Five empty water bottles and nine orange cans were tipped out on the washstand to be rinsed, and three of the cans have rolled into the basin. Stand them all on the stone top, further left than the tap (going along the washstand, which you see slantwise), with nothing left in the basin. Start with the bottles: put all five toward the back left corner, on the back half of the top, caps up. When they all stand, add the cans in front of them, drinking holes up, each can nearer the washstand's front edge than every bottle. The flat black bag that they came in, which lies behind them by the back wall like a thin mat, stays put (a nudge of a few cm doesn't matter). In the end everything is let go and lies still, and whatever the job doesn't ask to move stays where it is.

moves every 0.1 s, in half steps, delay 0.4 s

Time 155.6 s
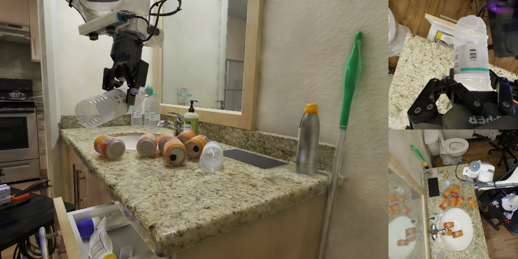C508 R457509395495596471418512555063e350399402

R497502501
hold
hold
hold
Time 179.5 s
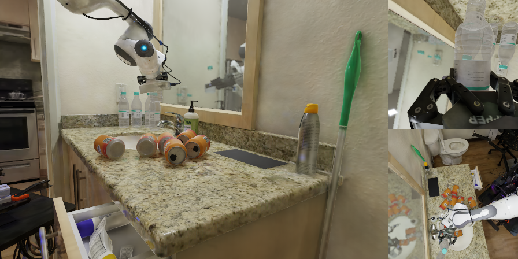C508 R447492562496535594402516490062e368416436

R436510520504506509490e481494502
R470506503502506505490e490494497
R491504491
R500502487
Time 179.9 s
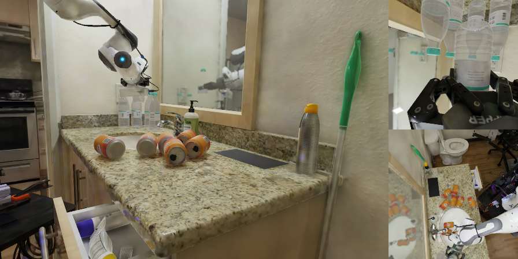C508 R423493579496528596400506494062e362416441

R500502487
R497500487
R497500487
R496500489
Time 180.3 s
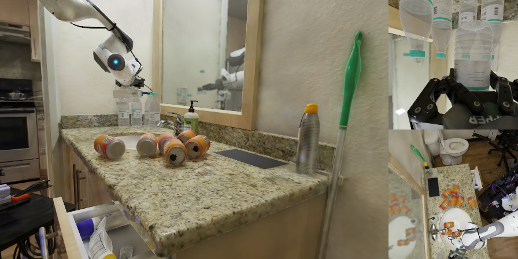C508 R418494582496527596400502495062e360416442

R495498488
R496494491
R496492494
R498492495
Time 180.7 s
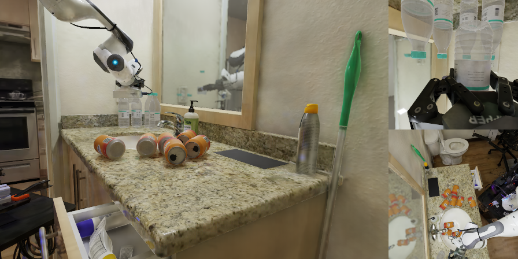C508 R418495581497527596400502496062e360416442

R499494497
hold
hold
hold
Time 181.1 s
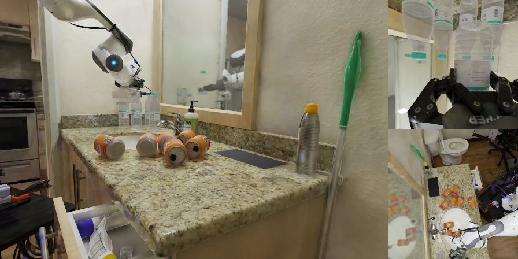C508 R418495581497527596400502497062e360416442

hold
hold
hold
hold
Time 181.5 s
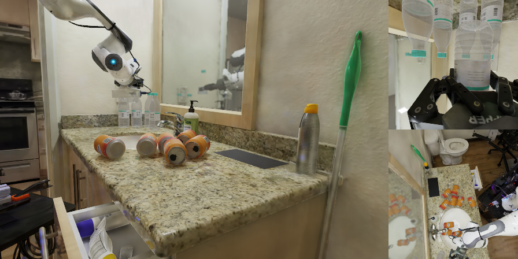C508 R417494580497527596400502497062e360416441

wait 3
R500528518
R499554533
R500556536
R504570549
R507574562
R509568563
R508574569
R506578572
R505572570
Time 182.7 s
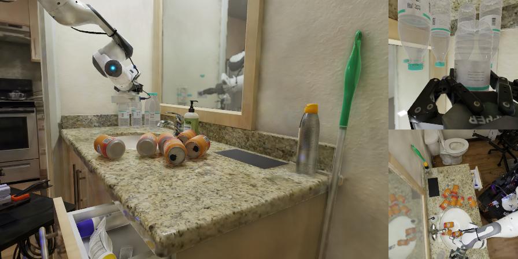C508 R416501582497528596400502497062e361418444

R504576572
R505580574
R506562564
R506558555
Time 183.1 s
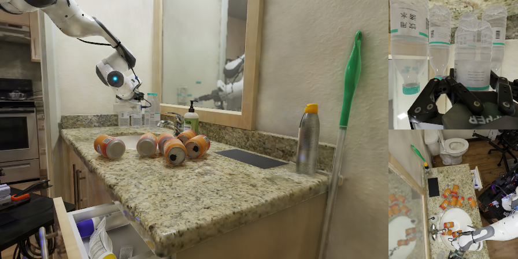C508 R416511588498528596400502497062e364425451

R506552546
R504544536
R503538530
R501528525e491538527
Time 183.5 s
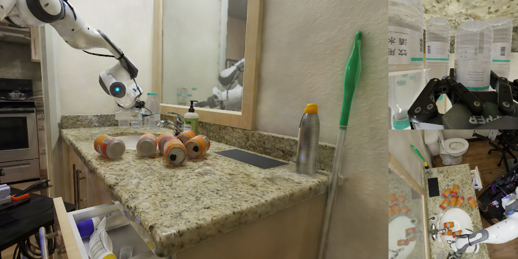C508 R416522594498528596400501497062e366434458

R500522522e488532523
R499514520
R499508520
R500504518
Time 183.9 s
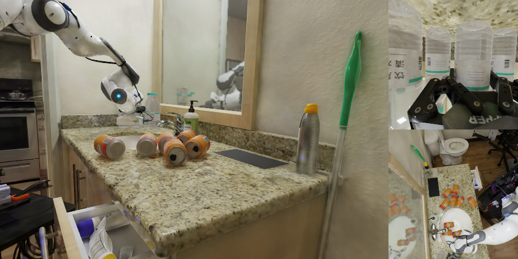C508 R417530598498528596400501497062e367440461

R501502516
R501502516
R499502515
R498504513503498499516
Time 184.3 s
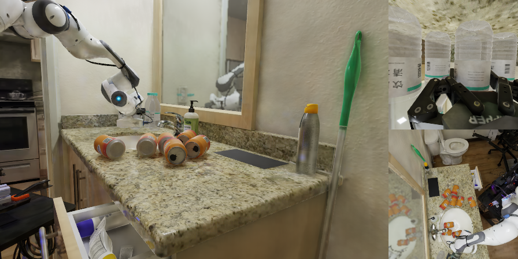C508 R417532598498528596400502498062e367442463

R497504510502498501516
R499502506500498500516
R502500501500500500511
R503488486
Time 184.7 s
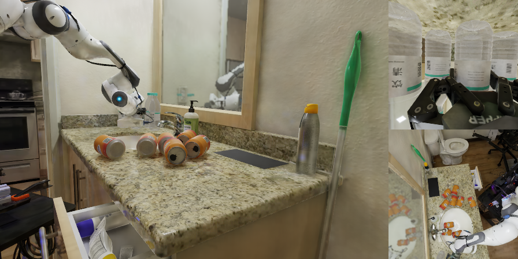C508 R417531599498527596400503497062e366443463

R503480472
R501460449
R497442429497500501500
R493418402488498496505
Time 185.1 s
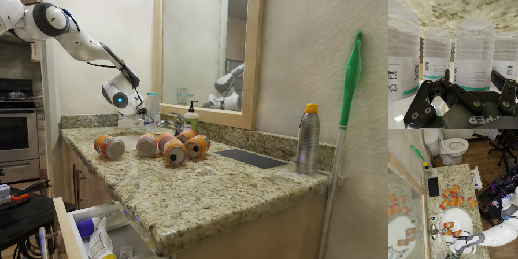C508 R417532601497527596400503496078e366444464

R488400382481494493506
R483390368474492489500
R478418388477494493500e458384418
R474420386475496492500e453390411
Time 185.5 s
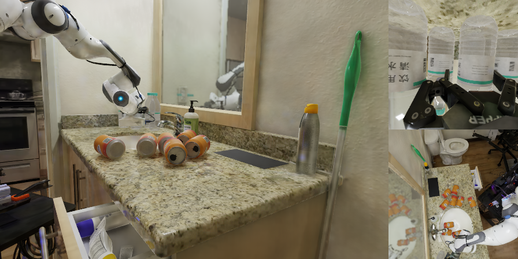C508 R419529598498526596400504497078e365441462

R470426382471494490500
R470420373466492487500
R472416374469494487500
R474414377472494488500
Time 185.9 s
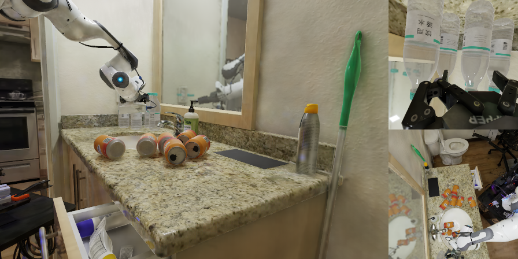C508 R421514586498533594401510494083e362427453

R473444403479496492500
R472472427486498497500
R474498449489498499500
R477512461491498500500
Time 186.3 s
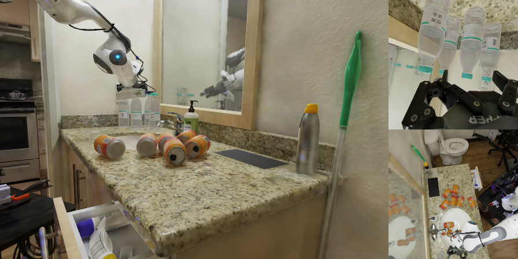C508 R421503574498545589402515490083e357416444

R480512468492498498500
R482506473492498498500
R485498477
R488492483
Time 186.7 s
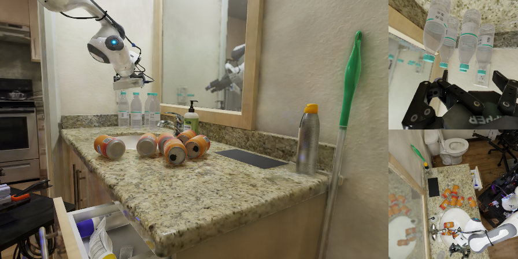C508 R420496568498549587402516489083e354411436

R494492490
R497496496
hold
R501504503
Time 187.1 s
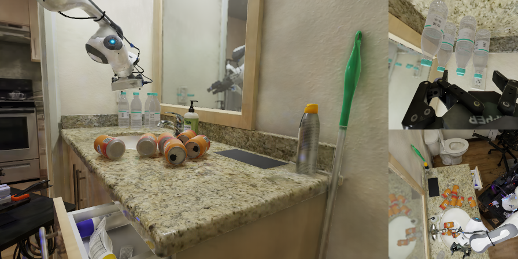C508 R419498565498552585402516487083e354410435

R502504505
R503504504
R504502504
R504502504
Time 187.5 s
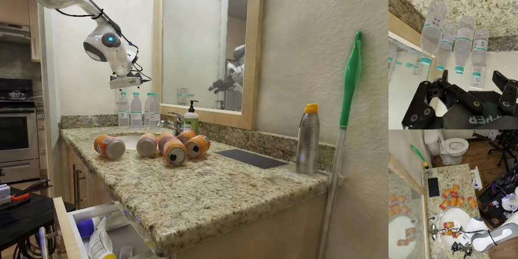C508 R418497563498552585402517487083e353409433

R505502503
R505502503
R504502504
R504502504
R504502504
R504502504
R504500506
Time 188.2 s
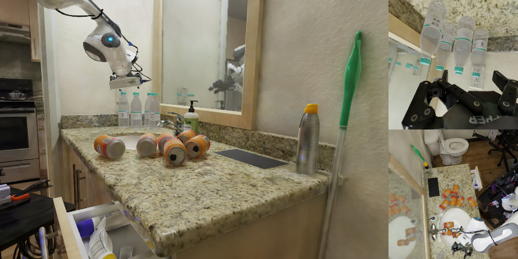C508 R417497563498552585402516487083e353409433

R502500505
R502498505
R503498504
hold
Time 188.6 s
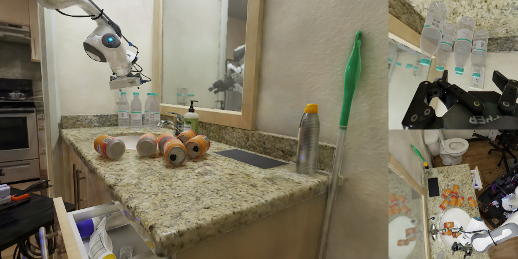C508 R418498563498553585402516487083e353409433

hold
hold
hold
hold
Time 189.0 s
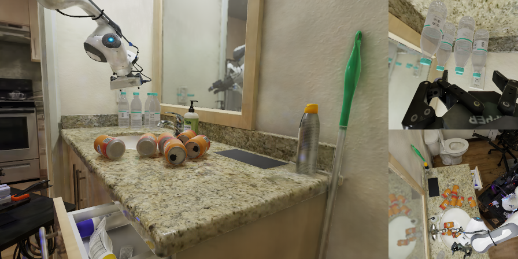C508 R418497564498553585402517487083e353409434

R507502495e503500499
R533504483499500497500e512502499
R570510464e525504495
R611516439496498494500e542508492
R646524410495496493500e558512487
R673532379492496494500e571514480
R686540348491494496500e582518470
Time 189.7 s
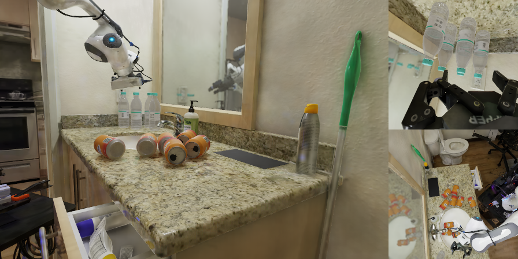C508 R421498563499553585402517488083e354409434

R688550317487494498500e590520460
R681558287485494499500e591522447
R666564259483494503500e591524439
R604544333489494504500e564518454
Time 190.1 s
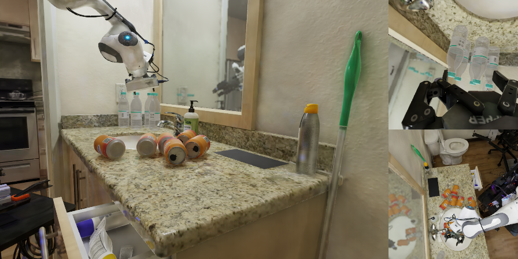C508 R444502547501557582403521487083e362411431

R588546320490494506500e560518447
R573550302487492507500e558520438
R568560259484492510500e561522423
R558560229486496515500e559524409
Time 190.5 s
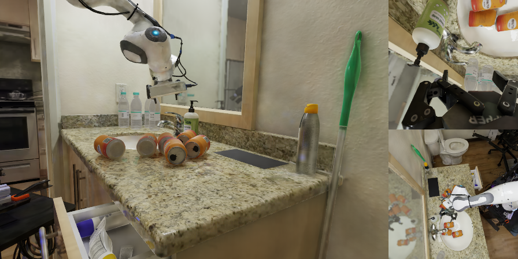C508 R470510517501564576403520485083e374413424

R536556232488498519500e552524405
R513548260491498518500e540522411
R497538306495496515500e531518426
R488526360496494512500e520516443
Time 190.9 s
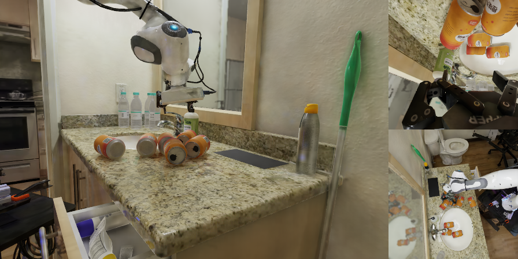C508 R486520478498573569402513483083e384416413

R487514419498492508500e513510466
R489502472503492504500e508506484
R491496504504492502500
R494492517504492500500
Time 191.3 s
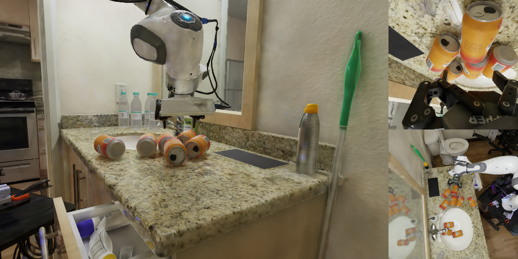C508 R490528440493577564401503485083e390418400

R492492516504492500500
R494492513504494500500
R494492508504494500500
R495494506
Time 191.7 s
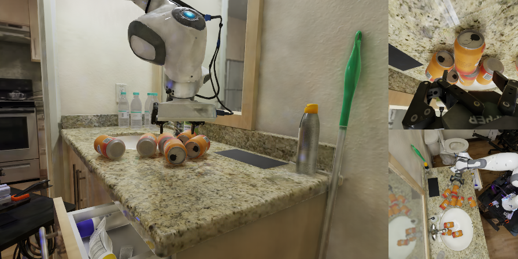C508 R489531428490578562401499485083e392420396

R497496505
hold
hold
hold
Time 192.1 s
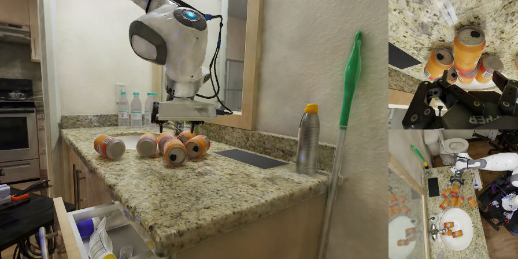C508 R488530429488577563401499483083e392420396

hold
hold
hold
R501526503
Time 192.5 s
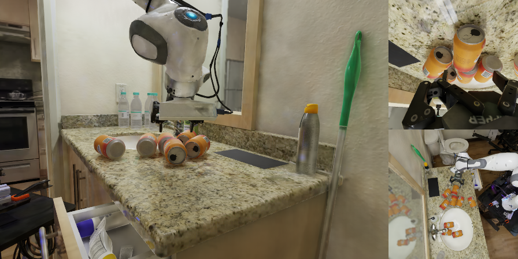C508 R488530430488577563402500481083e392420396

R500554504
R501578512
R503594517
R504586520
R504570522
R506544519
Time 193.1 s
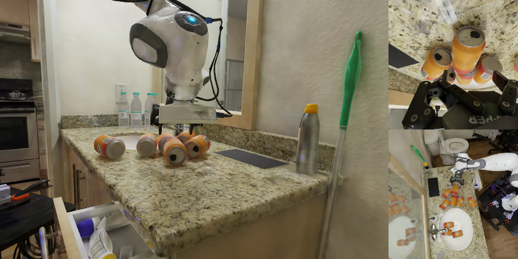C508 R487533430487576564402499480083e393421396

R509526513498504495500
R512512508498504495500
R511504505500504496500
R509502504
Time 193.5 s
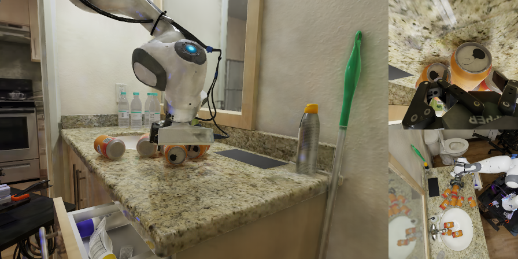C508 R486545432485576564402498480083e398426397

R509502504
R509504504499504497460
R509504504499504497460
R507504504499504497460
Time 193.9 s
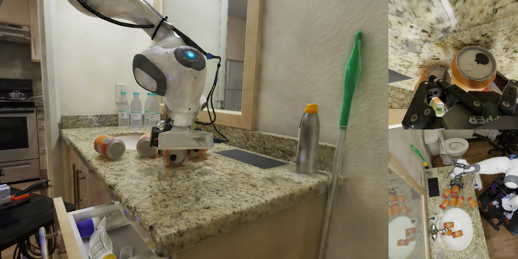C508 R486548433486576563402498480083e398427397

R503504504499502497460
R499504502500502500460
R496504498500500500460
R495504497500500500460
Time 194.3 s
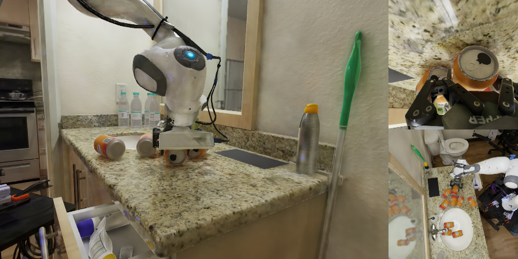C508 R487548433487576563402499481071e399427398

R495504497
R495484497
R495466497
R487434495496494496490
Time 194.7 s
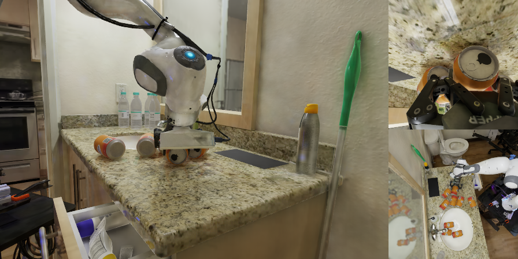C508 R488548434488576563402500481065e399427398

R477404493491486491490
R461396489484476483490
R441400488477466479490
R426412487474460476490
R422424485472460475490
R422432481472460475490
R424434477471460472490
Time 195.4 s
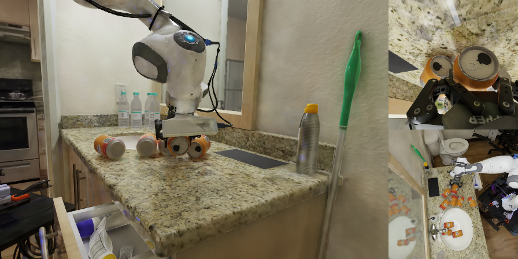C508 R488539433490579560403505476065e394423398

R426434474471460472490
R428432475471460472490
R428432475471460472490
R428432475472460470490
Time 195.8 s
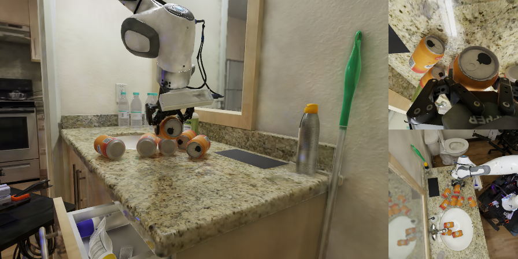C508 R481529433489587549411513457065e384414400

R428432475474460471490
R428432475474460471490
R429432476474462471490
R431432477474462471490
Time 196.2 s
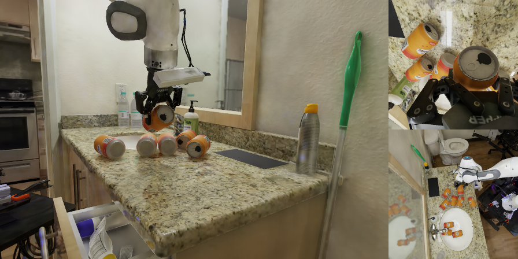C508 R474522431494593535423518439065e372406401

R445448481479472478490
R458464486488482485490
R472478488493492492490
R482488487496496496490
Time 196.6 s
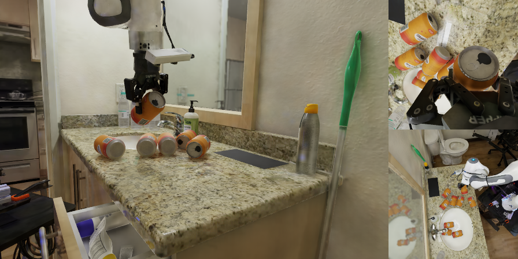C508 R468515429500597524437519425065e360402400

R488490487
R492490489
R493488492
R494490495
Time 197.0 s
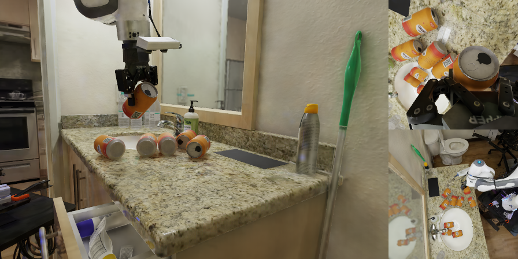C508 R462509428506598518448519417065e349399399

R495492497
R496496498
hold
hold
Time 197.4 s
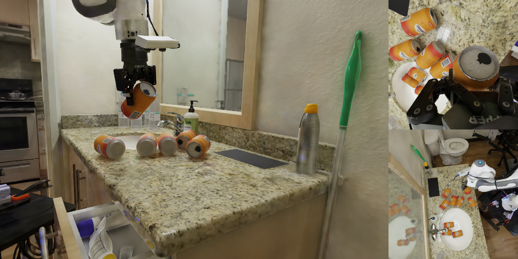C508 R462509427507598517449518416065e348399399

hold
hold
R505504507498498499490e508502502
R520506528494488495490e519502507
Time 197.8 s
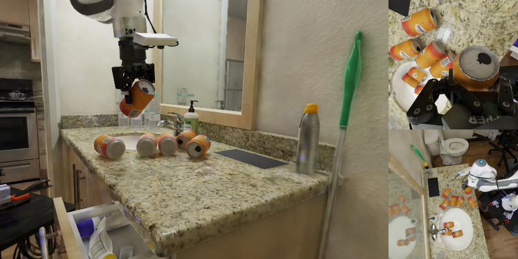C508 R461508426508598517449518416065e347399398

R541508561488476485490e532506516
R566510609480460472490e551510528
R582514667477442461490e571516545
R585514731478428455490e587524562
R573514794481414448490e596532577
R553514728489438463490e579528565
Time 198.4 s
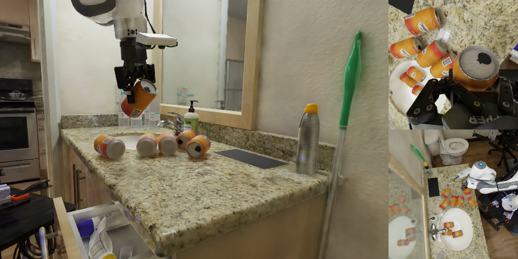C508 R463508430511599513456517412065e348399399

R523516765495430462490e577534579
R486512809500416455490e570542593
R487508744502434465490e556536575
R428516795506422465490e552544593
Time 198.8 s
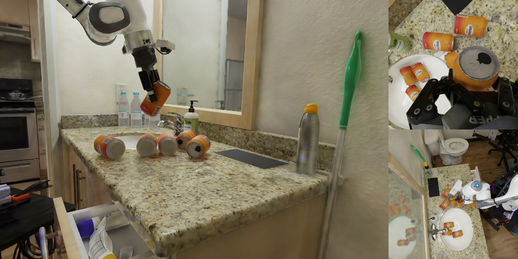C508 R470508462531595510496511401065e354401406

R453514700505448478490e540536567
R390514758512430472490e535546587
R422514687509450482490e529536566
R347518741515430479490e522548585
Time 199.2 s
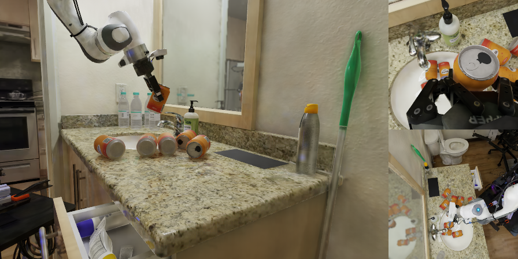C508 R465508503543587524538507408065e361405417

R390518673513452487490e520540566
R319522709519434485490e514548583
R262526719522422487490e507556593
R310522669518440491490e507548575
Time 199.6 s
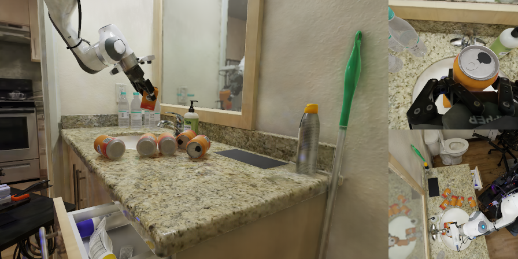C508 R448509536543580542567502426065e363409426

R285528656518438496490e501552579
R293524631517442497490e499552573
R301522610519444498490e497550568
R351522582513458500490e499544555
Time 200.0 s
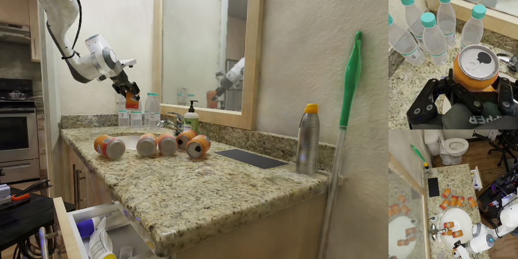C508 R423510561534573559587499451065e363412434

R422516553509476500490e507534539
R481508533507490499490
R511502523506498501490
R515502519
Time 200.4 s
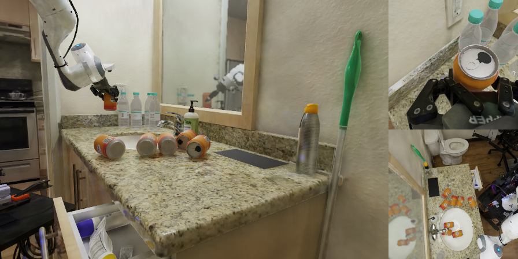C508 R387513580514567573598500482065e360417444

R511504519
R507506517
R505506516
R505506512
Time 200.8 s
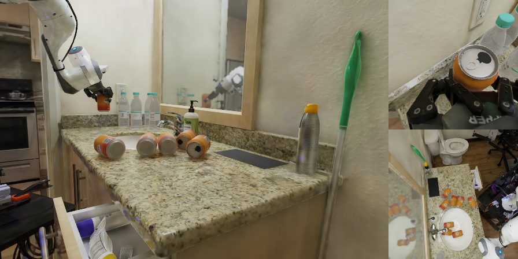C508 R376514584506565575600499493065e359420447

R504504506
hold
hold
R502496496
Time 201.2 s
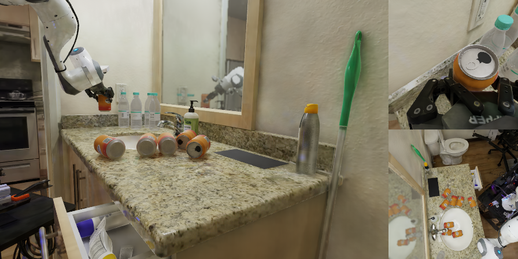C508 R377515586506565576600499493065e360421448

R500496496
R500498496
R500498496
R500498496
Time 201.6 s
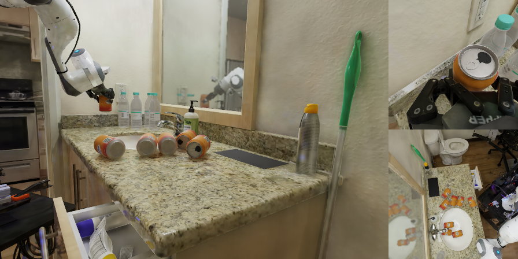C508 R377515587506564577600500492065e360422449

R500498496
R500498496
R500498496
R498498495
R497498496
R497498496
R498524508
R500550522
R500576536
R499596551
R500584554
R502580559
R503576560
R505566552
